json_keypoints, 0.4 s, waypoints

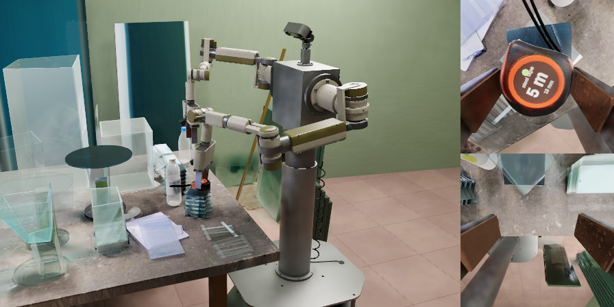R 424 -286 253, 0 0 -100, 0 -100 0, 83. L 465 4 152, 11 -7 -99, -61 -80 -1, 69. Camera 945 1676 913, -32 -88 -34, -94 34 0
{"right": {"points": [424.0, -285.9, 373.4, 424.2, -234.4, 253.5, 424.5, -337.2, 253.4]}, "left": {"points": [452.3, 12.1, 271.1, 437.9, -31.9, 151.7, 492.0, 39.3, 152.4]}}

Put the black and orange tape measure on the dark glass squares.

{"right": {"points": [424.4, -285.0, 373.1, 424.8, -233.1, 253.1, 425.2, -337.0, 253.1]}, "left": {"points": [461.6, 6.4, 255.2, 450.5, -32.4, 135.8, 496.8, 29.2, 136.3]}}
